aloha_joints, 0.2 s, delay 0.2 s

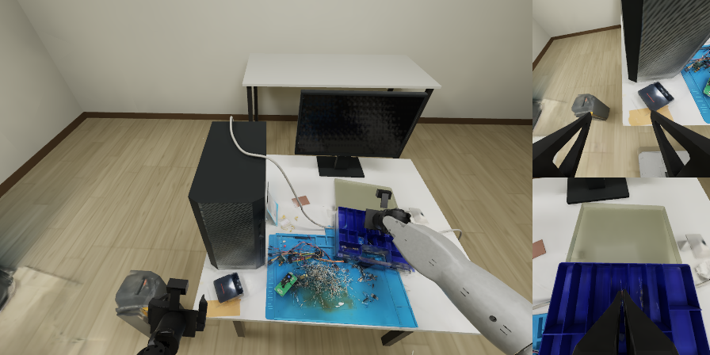R joints -21 -39 36 83 -75 -34 -40, 681 -324 93, 61 -11 -78, -18 -98 -1, 4. L joints -37 9 4 -127 1 37 0, 386 280 144, 80 5 -59, -4 -99 -14, 89. Torso joints -135. Base. Camera 159 61 820, 71 1 -70, 1 -100 0
[-0.638, 0.157, 0.072, -2.217, 0.026, 0.653, 0.005, 0.99, -0.372, -0.686, 0.628, 1.451, -1.312, -0.596, -0.703, 0.05, -0.135, 0.000, 0.000, 0.000]

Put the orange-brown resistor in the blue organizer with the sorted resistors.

[-0.638, 0.157, 0.072, -2.217, 0.026, 0.653, 0.005, 0.99, -0.374, -0.678, 0.638, 1.424, -1.298, -0.581, -0.685, 0.00, -0.135, 0.000, 0.000, 0.000]
